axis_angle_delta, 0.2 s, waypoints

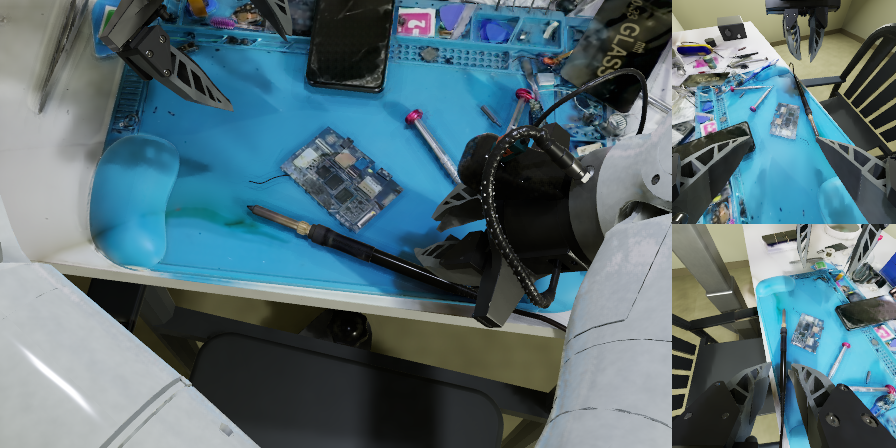R 189 -434 97, 12 61 -79, 98 -20 0, 26. L 307 -259 105, -26 -66 -70, -93 37 -1, 77. Camera -85 -411 711, 40 8 -91, 20 -98 0

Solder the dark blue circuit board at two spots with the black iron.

right position: 0.1 -0.1 0.4; rotation: -0.28 -0.88 0.38 0.4; gripper: 2.8
left position: 0.0 0.0 0.0; rotation: 0.11 0.28 0.95 0.1; gripper: 7.9
